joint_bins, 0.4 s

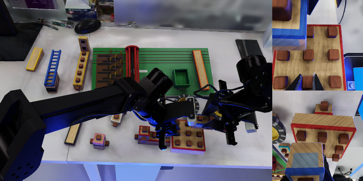R joints 5 95 79 -65 -25 96, 321 -193 129, 7 43 -90, -100 -2 -8, 31. L joints -46 122 95 -31 28 36, 306 -125 76, -5 -66 -75, -100 1 6, 14. Camera -1 -2 701, 57 1 -82, 8 -100 4

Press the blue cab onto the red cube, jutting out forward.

127 124 133 132 118 127 0 129 123 133 139 138 128 0
